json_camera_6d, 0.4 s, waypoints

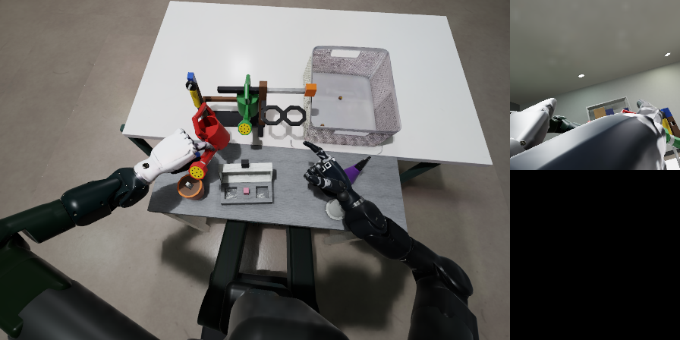R 124 -21 516, -74 -39 -55, -1 -81 58, 89, tips -14 58 175, -15 160 181, -23 96 122, -42 99 120, -60 102 115. L -118 -45 591, 68 -4 73, 50 -70 -51, 20, tips -4 101 167, -6 142 178, 4 105 117, 24 109 118, 42 111 116. Camera 717, -1 -36 -93
{"right": {"position": [0.124, -0.021, 0.516], "rotation": [0.677, -0.432, -0.596, -0.008, -0.814, 0.581], "gripper": 0.089, "thumb": [-0.014, 0.058, 0.175], "index": [-0.015, 0.160, 0.181], "middle": [-0.023, 0.096, 0.122], "ring": [-0.042, 0.099, 0.120], "little": [-0.060, 0.102, 0.115]}, "left": {"position": [-0.118, -0.045, 0.591], "rotation": [-0.534, -0.709, 0.462, 0.498, -0.704, -0.506], "gripper": 0.020, "thumb": [-0.004, 0.101, 0.167], "index": [-0.006, 0.142, 0.178], "middle": [0.004, 0.105, 0.117], "ring": [0.024, 0.109, 0.118], "little": [0.042, 0.111, 0.116]}}

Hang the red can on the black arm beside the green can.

{"right": {"position": [0.121, -0.018, 0.524], "rotation": [0.658, -0.452, -0.602, -0.010, -0.805, 0.593], "gripper": 0.095, "thumb": [-0.014, 0.058, 0.175], "index": [-0.015, 0.160, 0.181], "middle": [-0.023, 0.096, 0.122], "ring": [-0.042, 0.099, 0.120], "little": [-0.060, 0.102, 0.115]}, "left": {"position": [-0.111, -0.077, 0.635], "rotation": [-0.652, -0.635, 0.415, 0.499, -0.771, -0.396], "gripper": 0.000, "thumb": [-0.004, 0.100, 0.168], "index": [-0.006, 0.143, 0.178], "middle": [0.004, 0.105, 0.117], "ring": [0.024, 0.109, 0.118], "little": [0.042, 0.111, 0.116]}}
